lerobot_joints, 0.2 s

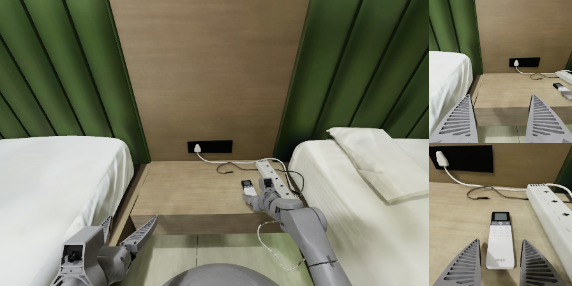R joints -56 -3 -6 -111 0 -55 3, 594 -167 25, 75 11 -65, 14 -99 0, 84. L joints 127 -15 -5 -162 4 16 -17, 333 253 235, 93 -1 -37, -1 -100 0, 119. Base. Camera 38 24 690, 84 -1 -55, -1 -100 0
{"right_j1.pos": -56.4, "right_j2.pos": -2.5, "right_j3.pos": -5.7, "right_j4.pos": -111.4, "right_j5.pos": 0.2, "right_j6.pos": -55.1, "right_j7.pos": 2.8, "right_grip.pos": 70, "left_j1.pos": 126.9, "left_j2.pos": -15.1, "left_j3.pos": -5.3, "left_j4.pos": -162.3, "left_j5.pos": 4.3, "left_j6.pos": 15.9, "left_j7.pos": -17.1, "left_grip.pos": 99, "forward.pos": 0.0, "left.pos": 0.0, "turn_left.pos": 0.0}

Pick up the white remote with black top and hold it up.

{"right_j1.pos": -56.0, "right_j2.pos": -2.5, "right_j3.pos": -5.7, "right_j4.pos": -110.3, "right_j5.pos": 0.2, "right_j6.pos": -54.4, "right_j7.pos": 2.8, "right_grip.pos": 71, "left_j1.pos": 126.9, "left_j2.pos": -15.1, "left_j3.pos": -5.3, "left_j4.pos": -162.3, "left_j5.pos": 4.3, "left_j6.pos": 15.9, "left_j7.pos": -17.1, "left_grip.pos": 99, "forward.pos": -0.2, "left.pos": 0.0, "turn_left.pos": 0.0}
